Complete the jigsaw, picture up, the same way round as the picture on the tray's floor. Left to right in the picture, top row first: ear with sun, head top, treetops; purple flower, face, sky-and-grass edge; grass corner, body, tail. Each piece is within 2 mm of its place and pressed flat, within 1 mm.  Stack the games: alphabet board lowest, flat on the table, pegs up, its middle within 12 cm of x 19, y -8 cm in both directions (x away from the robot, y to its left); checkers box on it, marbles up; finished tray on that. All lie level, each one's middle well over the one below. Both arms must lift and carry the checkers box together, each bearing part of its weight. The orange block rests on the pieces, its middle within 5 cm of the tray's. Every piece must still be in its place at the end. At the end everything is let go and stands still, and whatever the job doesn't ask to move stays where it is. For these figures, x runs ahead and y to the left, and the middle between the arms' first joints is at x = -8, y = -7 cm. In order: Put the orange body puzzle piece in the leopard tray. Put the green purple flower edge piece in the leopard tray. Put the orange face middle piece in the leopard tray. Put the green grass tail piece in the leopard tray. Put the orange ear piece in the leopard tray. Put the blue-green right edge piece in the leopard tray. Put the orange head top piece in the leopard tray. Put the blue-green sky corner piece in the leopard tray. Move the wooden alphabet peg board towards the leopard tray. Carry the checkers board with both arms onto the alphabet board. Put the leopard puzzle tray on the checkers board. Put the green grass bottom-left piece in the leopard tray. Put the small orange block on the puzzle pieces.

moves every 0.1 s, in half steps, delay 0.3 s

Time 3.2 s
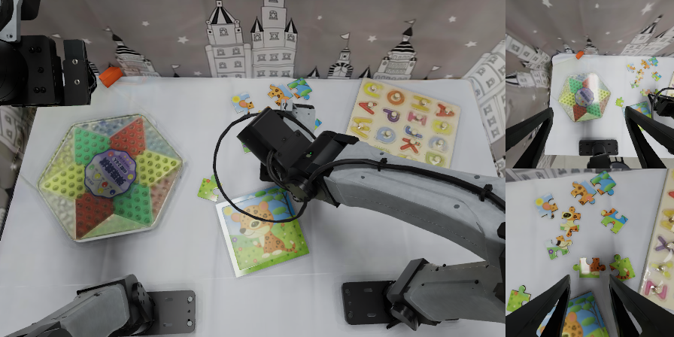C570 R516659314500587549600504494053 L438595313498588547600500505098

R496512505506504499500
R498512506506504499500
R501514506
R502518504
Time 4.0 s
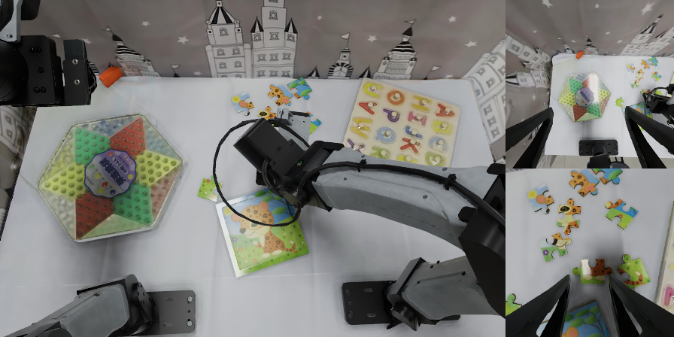C570 R515666315500586550600505492053 L438595313498588547600500505098

R503502502
R503502502
R504502501
R504502501
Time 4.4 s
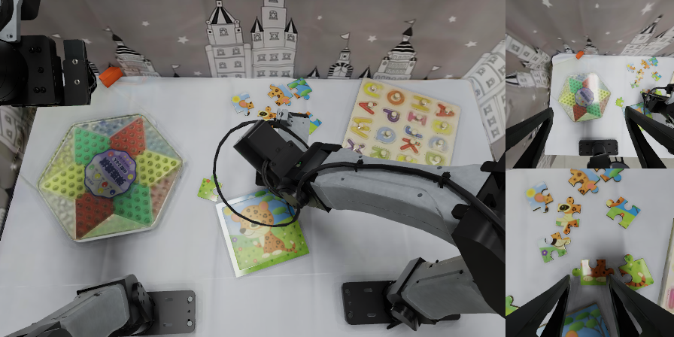C570 R515666315499586551600505492053 L438595313498588547600500505098

hold
hold
hold
hold
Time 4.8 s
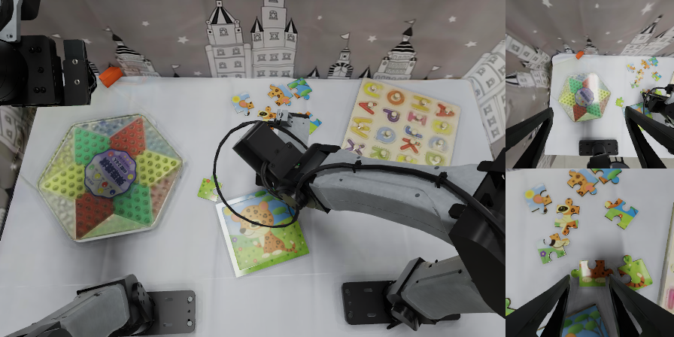C570 R515666315501585552600504491053 L438595313498588547600500505098

R501506496
R500512493498498499500
R500514493
R501514496498498496500
R501512498
R501512498497500498500
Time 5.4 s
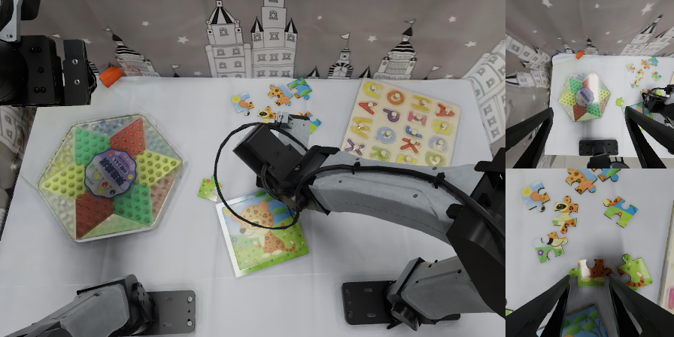C570 R516668314501586552600503492053 L438595313498588547600500505098

R503510500
R501506498
hold
hold
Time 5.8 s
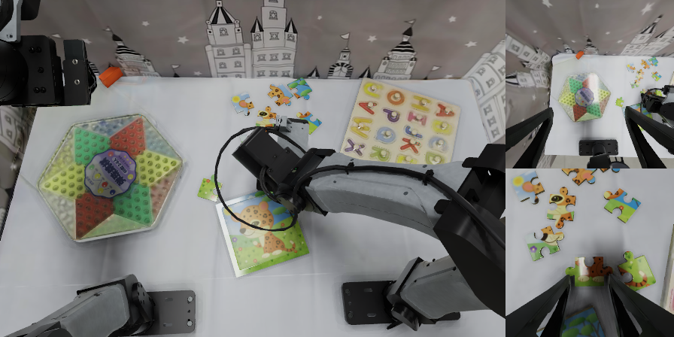C570 R516670314503586551600501492053 L438595313498588547600500505098

hold
R501502498498500499482
R501502498498500499482
R501502498498500499490
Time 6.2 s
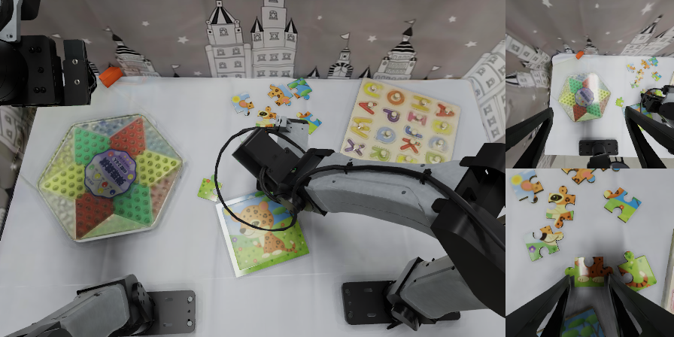C570 R516670314503586551600501492053 L438595313498588547600500505098

hold
hold
hold
R496488502502500504507
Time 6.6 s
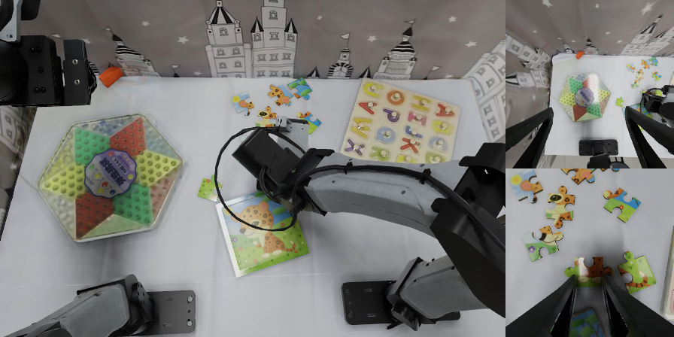C570 R516670314503586551600501492038 L438595313498588547600500505098

R494476505505500506500
R496454502509500514500
R497432500515500521500
R498418496516498519500
R496418495511498513500
R492434467504490505500
R488442442499484502500
R481450424500480503500
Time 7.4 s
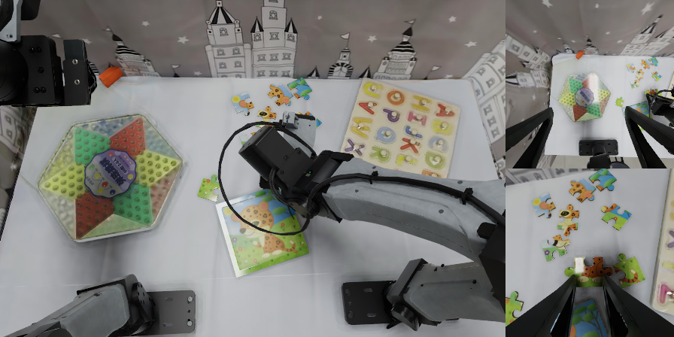C570 R516662314497583556599509492038 L438595313498588547600500505098

R482462418500480503500
R491478424500482500500
R500490421498484496500
R503492421501484496500
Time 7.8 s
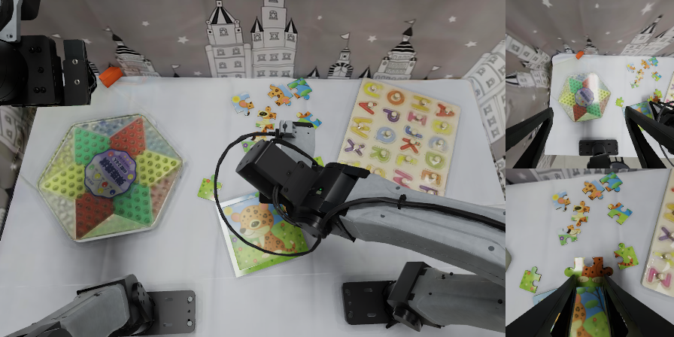C570 R513656304491583555600509502038 L438595313498588547600500505098

R499488423501484498500
R499490423501484498500
R498490424501486498500
R499492430501486498500
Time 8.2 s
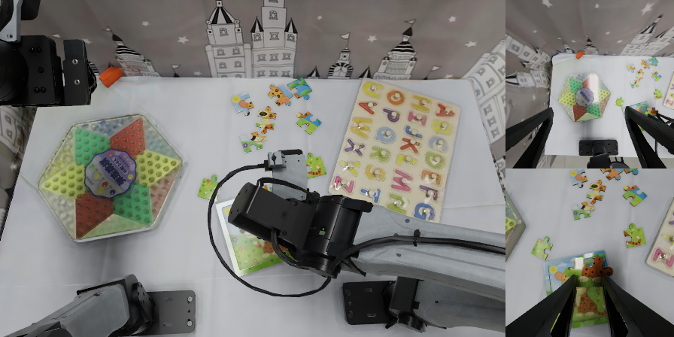C570 R510655290485585551599508515038 L438595313498588547600500505098

R502506440503490500500
R502514452504492501500
R503520462503494502500
R501512481
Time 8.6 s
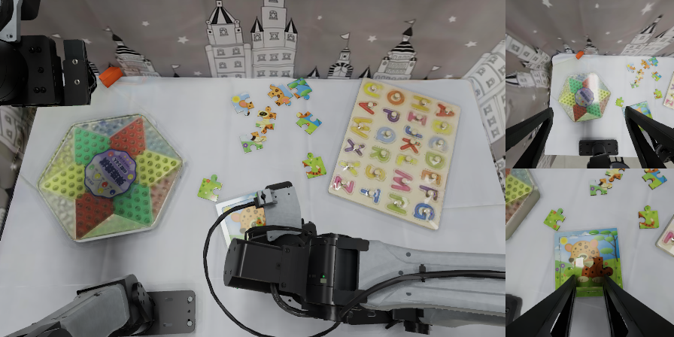C570 R508656276481586547596506527038 L438595313498588547600500505098

R498514496504502505500
R495514504505504506500
R494520505505502504500
R492516504505502506500
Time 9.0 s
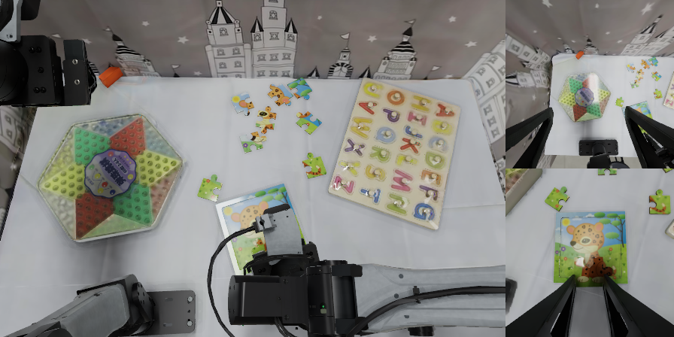C570 R509659270480587546595505532038 L438595313498588547600500505098

R491510506505500506500
R491508506504500508500
R491508506505500506500
R493510507505500506500
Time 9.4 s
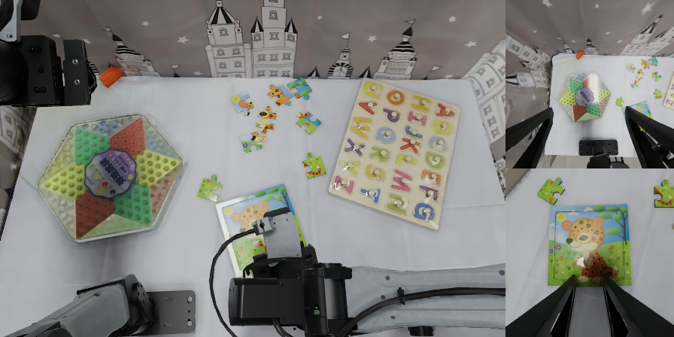C570 R510664270481587546595504531038 L438595313498588547600500505098

R493506507505500504500
R493498507504500505500
R493492507504500505500
R494492505504500505500
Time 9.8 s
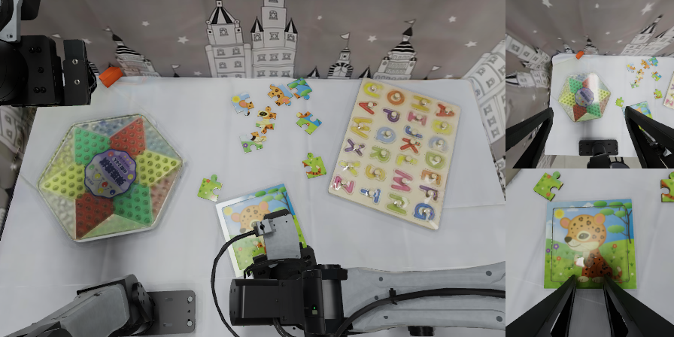C570 R509666269481587546595505531038 L438595313498588547600500505098

R495492506505500504500
R496492505505500504500
R498492506
R499494504
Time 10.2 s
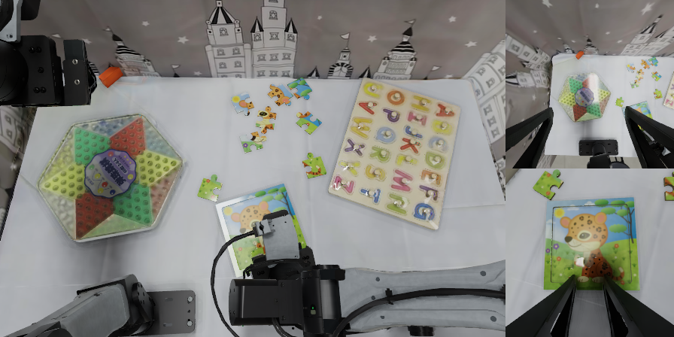C570 R509667270480587546595505531038 L438595313498588547600500505098

R498494503
R499494502
R497496500
hold
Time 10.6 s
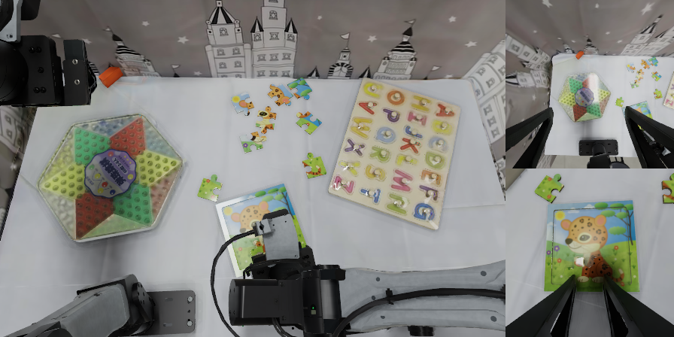C570 R509667270480586547595505531038 L438595313498588547600500505098

hold
hold
R501506498500500497500
R502512497499500494500
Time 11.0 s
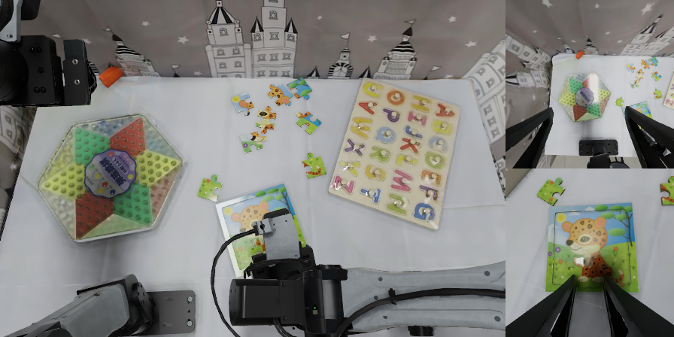C570 R509666270479585548595506531038 L438595313498588547600500505098

R502518497499502492500
R504520498500502490500
R502514497499502492500
R497506498
R494502498
R494502498
R494502498
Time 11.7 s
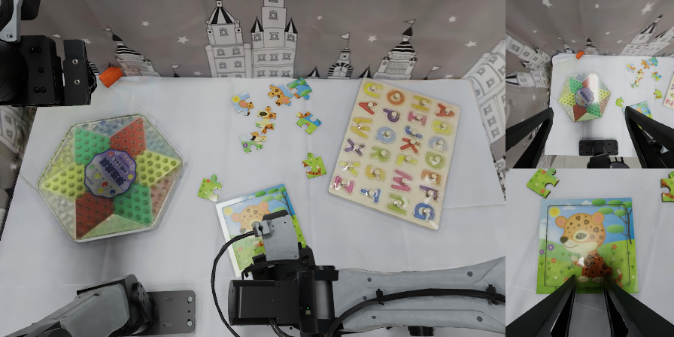C570 R510668270483586548595502531038 L438595313498588547600500505098

R494500498
R494500498
R495498496
hold
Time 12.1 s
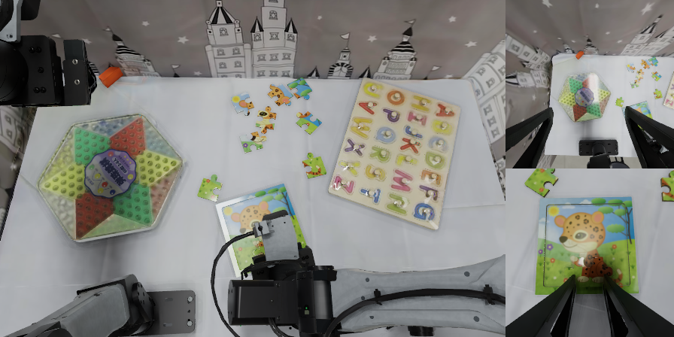C570 R510669270484586548595501531038 L438595313498588547600500505098

hold
hold
hold
hold
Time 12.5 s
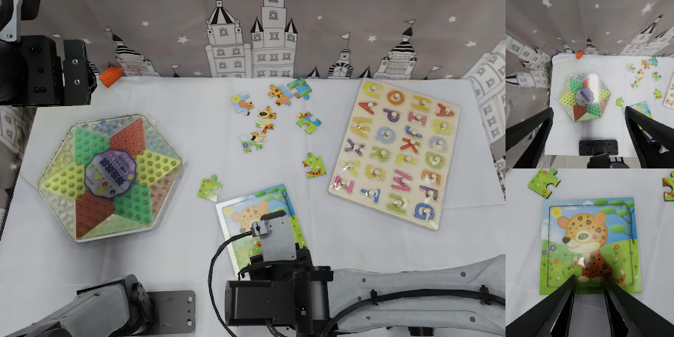C570 R509668270483586548595502530038 L438595313498588547600500505098

hold
hold
R500500500500500500514
R500500500500500500514
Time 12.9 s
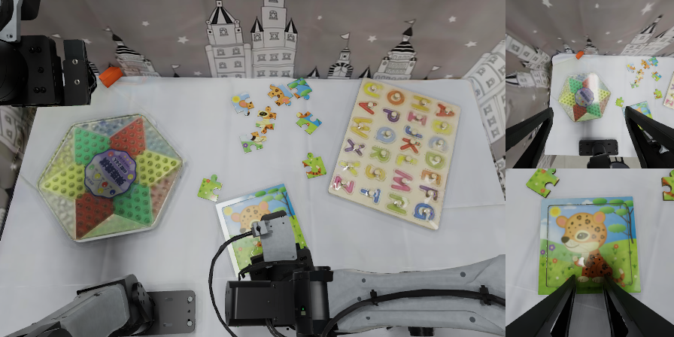C570 R509669270484586548595501530038 L438595313498588547600500505098

R500500500500500500509
hold
hold
hold
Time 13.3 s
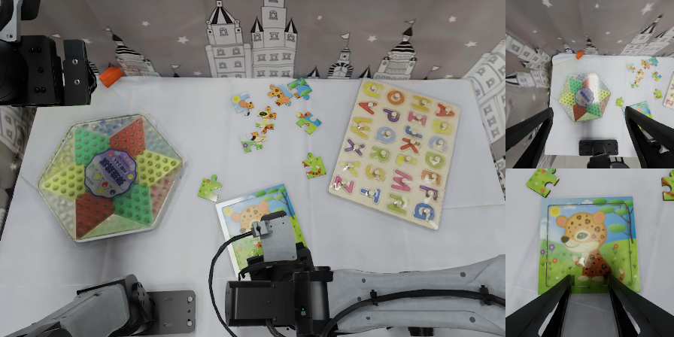C570 R509669270484586548595501530051 L438595313498588547600500505098

R497492500499500504500
R493484500499500509500
R496458499500500524500
R498434499500500542500
R503428510500500534500
R509440521501502516500
R507468549501502496500
R500478572501500488500
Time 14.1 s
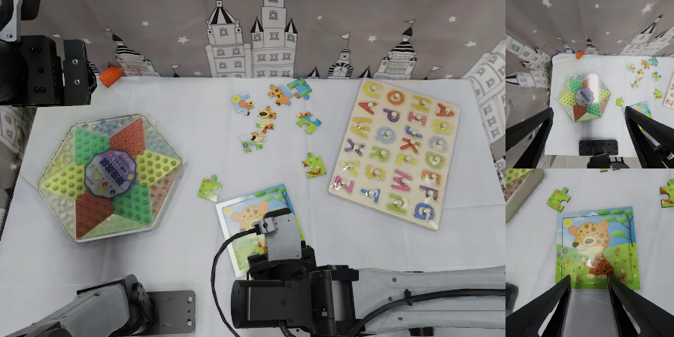C570 R507661270471583548594515530051 L438595313498588547600500505098

R495484568501496491500
R488492568501490491500
R480496572500486493500
R474494585501488496500
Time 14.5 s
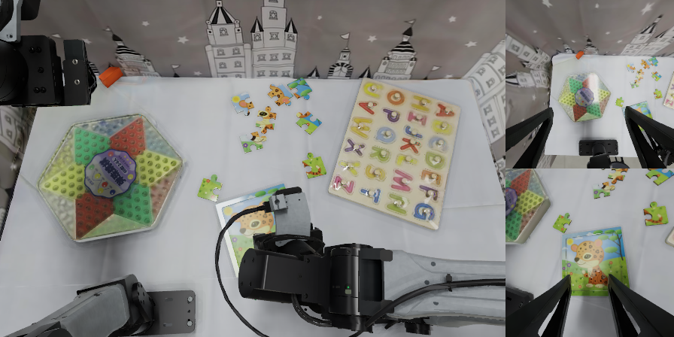C570 R508655278472582550595517525051 L438595313498588547600500505098

R471490561503488500500
R467488560503486502500
R468488568504488501500
R470490589504490501500
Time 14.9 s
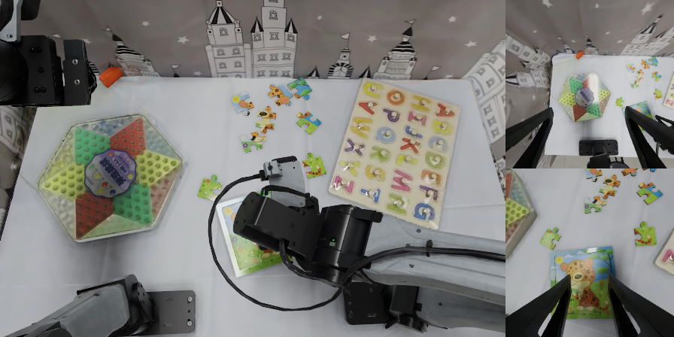C570 R509655290479585549597510524051 L438595313498588547600500505098

R473490572504490501500
R471488571505490504500
R471488575504490501500
R472488591504492501500
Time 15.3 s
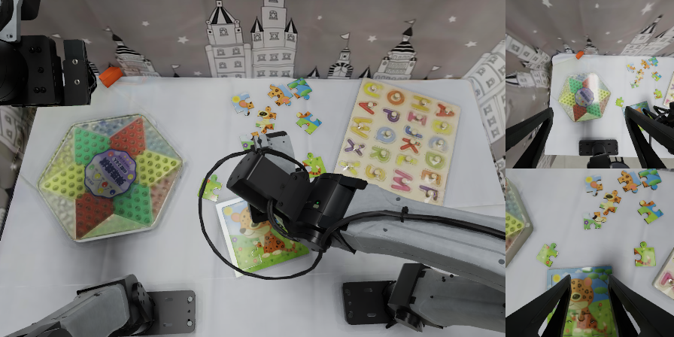C570 R506655301481585549596507526051 L438595313498588547600500505098

R476490571506492502500
R476502567506492502500
R478514565504492501500
R479520574504494501500
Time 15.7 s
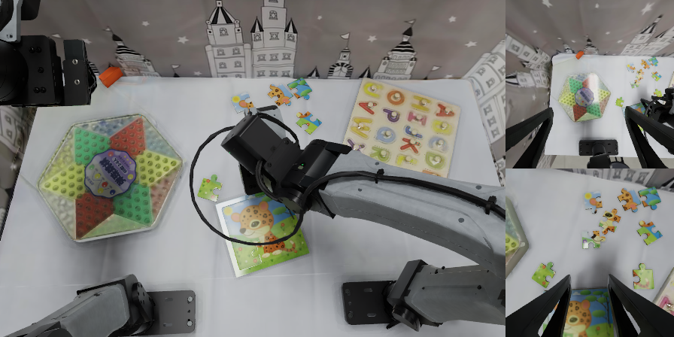C570 R504655312483586549596504527051 L438595313498588547600500505098

R481510558505494504500
R482510539506494505500
R482514529507494507500
R484520525505496506500
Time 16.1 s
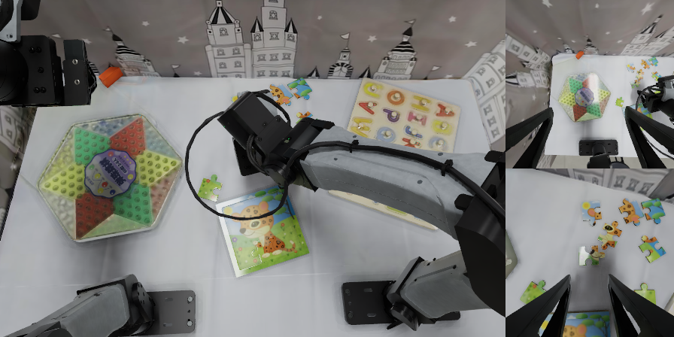C570 R503659321486587548596501528051 L438595313498588547600500505098

R488522523505496506500
R493520520505498506500
R496512516503498507500
R499516512501498506500
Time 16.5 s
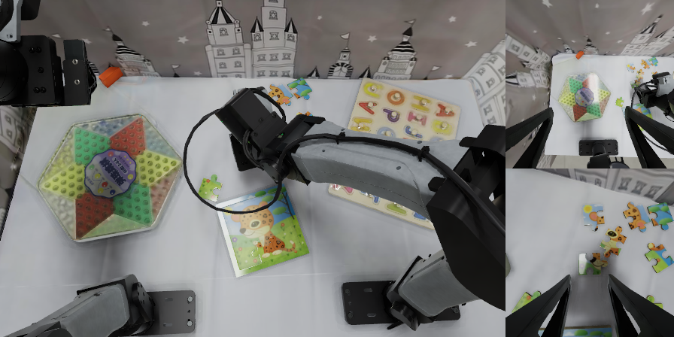C570 R501662324485586549596500529051 L438595313498588547600500505098

R501520508
R501524506
R502528504
R502522504
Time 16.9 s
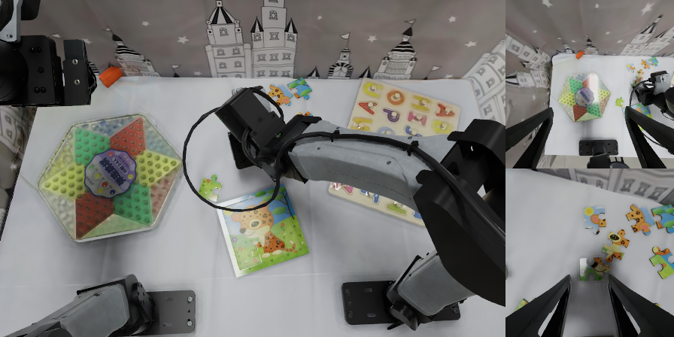C570 R500663325484585550596501530051 L438595313498588547600500505098

R502516504
R501510506
R502508504
R503510502
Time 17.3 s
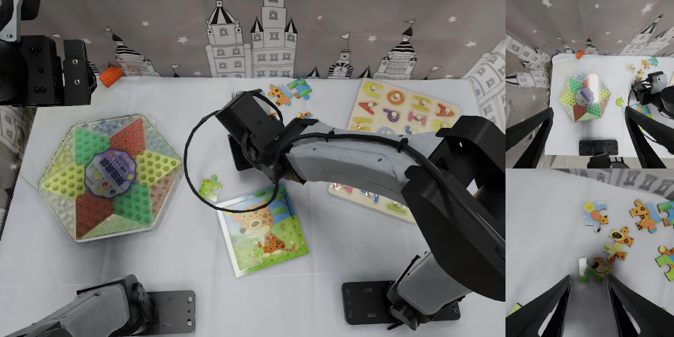C570 R500666325484585549595501530051 L438595313498588547600500505098

R505510504
R503508502
R500504503
hold
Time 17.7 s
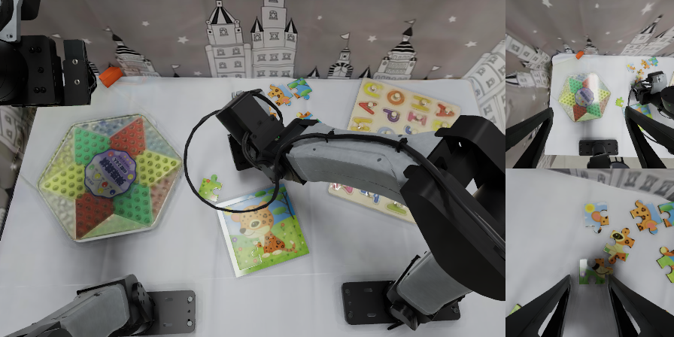C570 R500666326483585550595502530051 L438595313498588547600500505098

hold
hold
hold
hold
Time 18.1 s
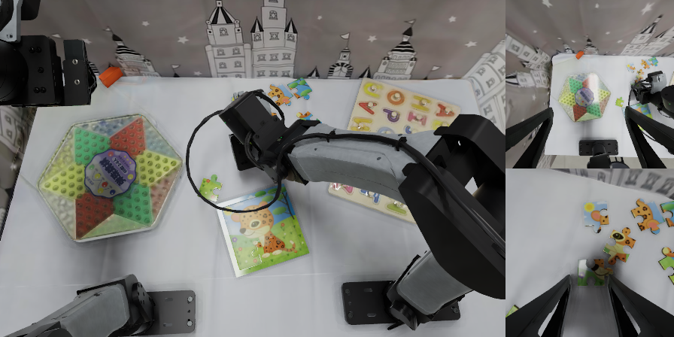C570 R500667326482585550595503531051 L438595313498588547600500505098

R504506498
R505512496497500498500
R506512499
R503512500
R503510500498500496500
R501510498
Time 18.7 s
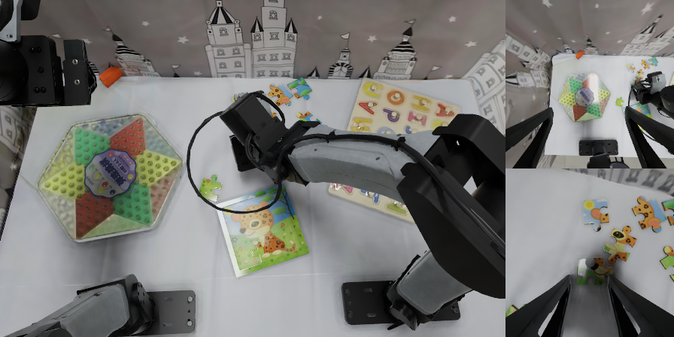C570 R500668326482585549595502531051 L438595313498588547600500505098

R502510497
R501504498
R501504498
R501504498
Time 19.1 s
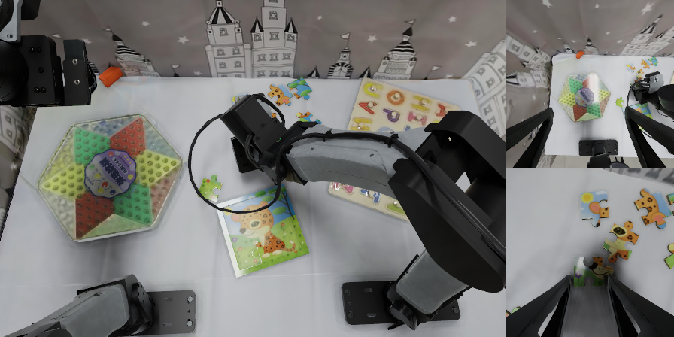C570 R501670325483586548595502531051 L438595313498588547600500505098

R502504497
R502504497
R502504497
R502504497
R502504497
R502504497
R502504497
R502504497
R504504498
R504504498
R504504498497502498484
R504504498497500498484
R500502497496500499491
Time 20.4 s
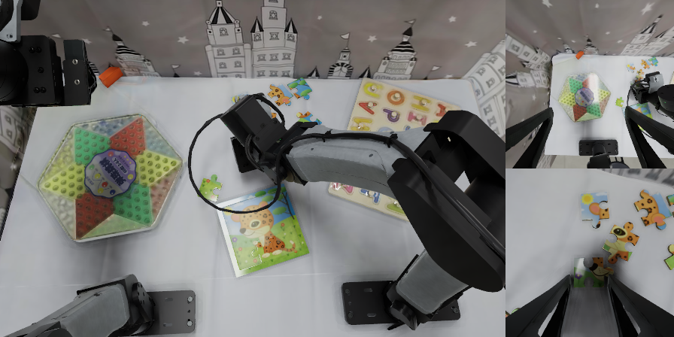C570 R501670326483586548595502531051 L438595313498588547600500505098

R496502495
R496502495
R498502496
R494486498502498504507
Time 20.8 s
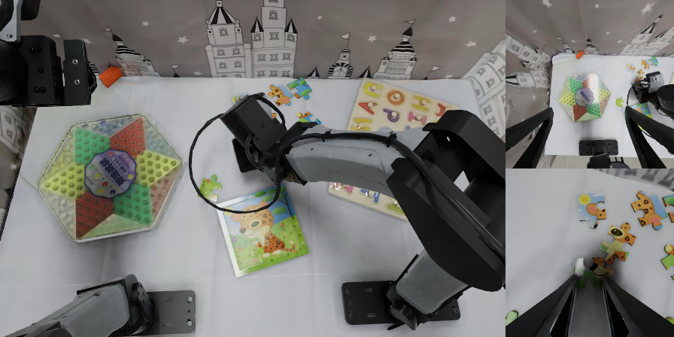C570 R502670326485586549595500530039 L438595313498588547600500505098

R489468502506498509500
R493450500511498513500
R498432499513498517500
R495414496514500515500
R490400500515500513500
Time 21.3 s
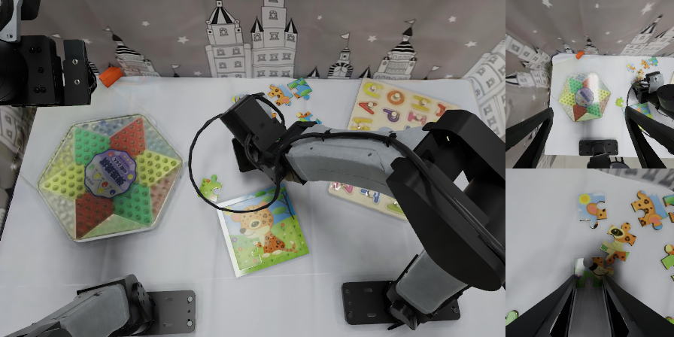C570 R501670326484586549595500530039 L438595313498588547600500505098

R484406478513500512500
R478414455512500511500
R479426460512502511500
R487444453511506508500
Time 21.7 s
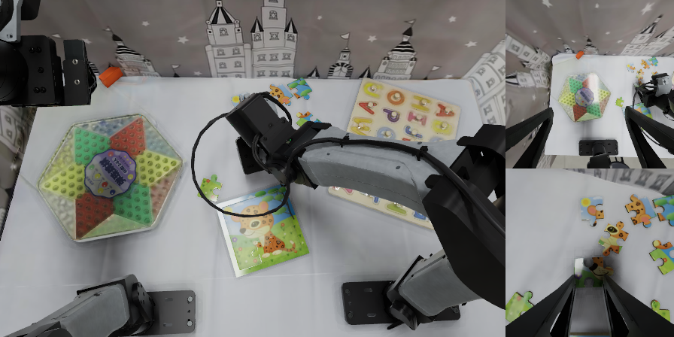C570 R503664322482586548595503531039 L438595313498588547600500505098

R496460448509508504500
R495468435509508504500
R494466429510508507500
R496466430511512508500
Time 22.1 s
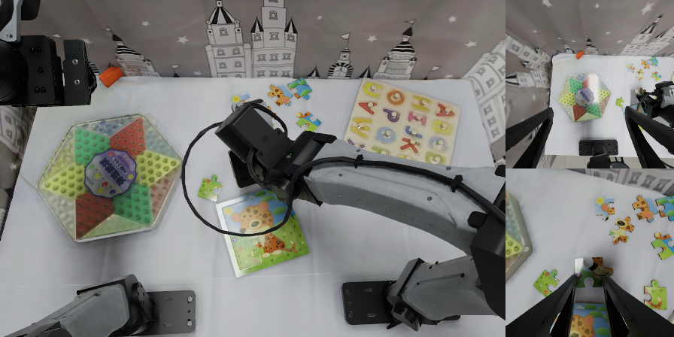C570 R499658313479586547594505534039 L438595313498588547600500505098

R495466432511512508500
R495468432511512508500
R496470433509514509500
R498472434509514509500
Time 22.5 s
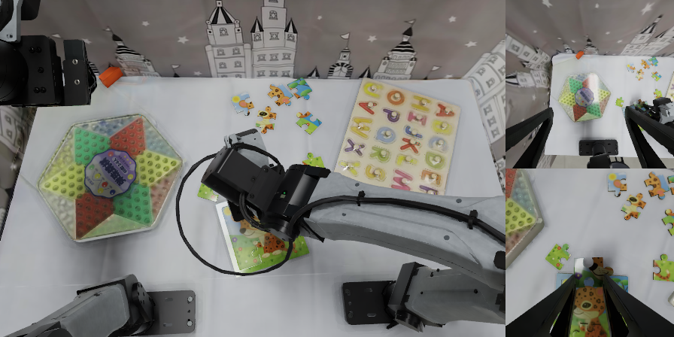C570 R498658298480587545593503536039 L438595313498588547600500505098

R497484439510514510500
R496490450510514510500
R495496462509514511500
R498494486510514510500
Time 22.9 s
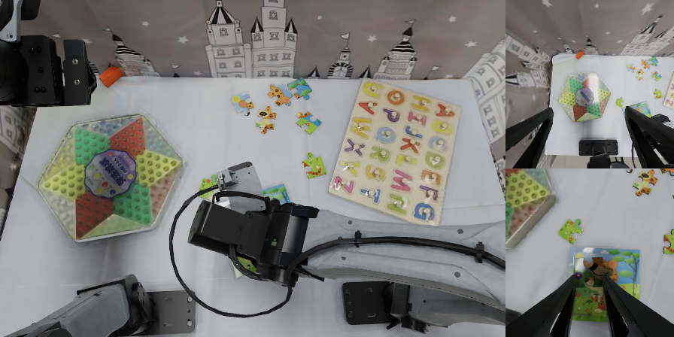C570 R496658284481588543593502536039 L438595313498588547600500505098

R499504502510512510500
R497510510511510508500
R493514513513506509500
R486508512513504512500
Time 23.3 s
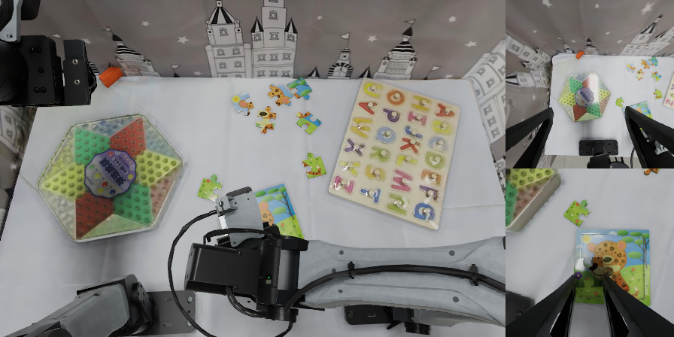C570 R496660276482588543594503534039 L438595313498588547600500505098

R482500514512504514500
R479490515511504515500
R479490515512504514500
R484494515512502514500
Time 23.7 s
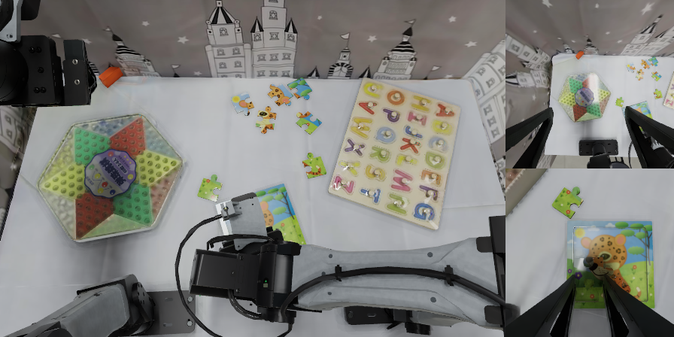C570 R498665275485589544595500532039 L438595313498588547600500505098

R485498514512502511500
R487498515512502511500
R482490514512502511500
R484484515512502514500
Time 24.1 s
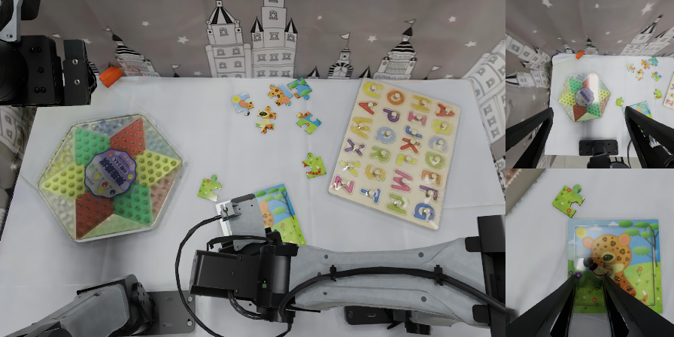C570 R497667275484588544595501532039 L438595313498588547600500505098

R484482515511502513500
R485482514512502511500
R485480514512502511500
R485480514512502511500
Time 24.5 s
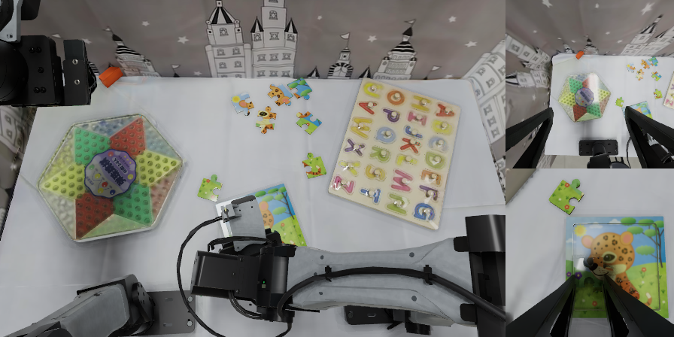C570 R497669275484588544595502532039 L438595313498588547600500505098

R488482513510502510500
R491484509507502507500
R494486505505500506500
R496490502
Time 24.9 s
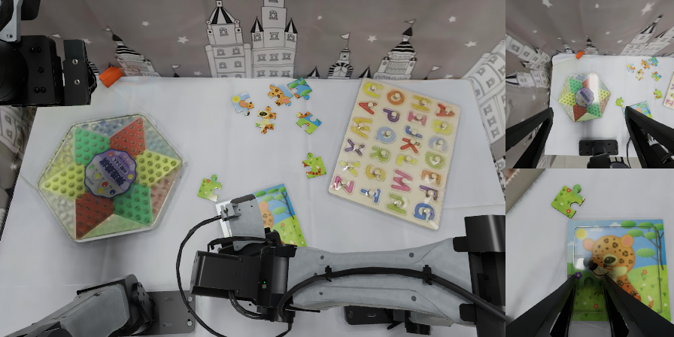C570 R497668276482587546595503532039 L438595313498588547600500505098

R498494499
hold
hold
hold
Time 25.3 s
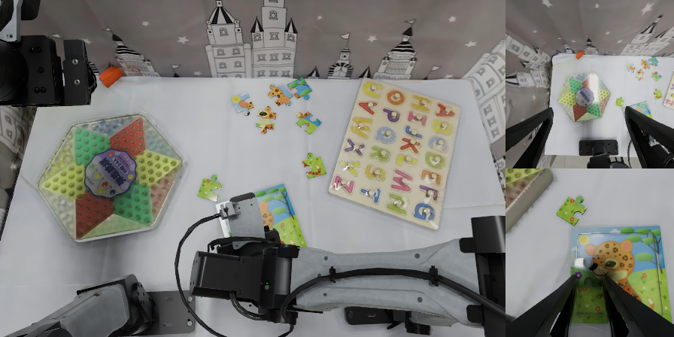C570 R496666277480585549595505531039 L438595313498588547600500505098

hold
R503506500498502496500
R504512498497504493500
R505518496497504490500
R505520496498504489500
R502516497499502492500
R498508499499502494500
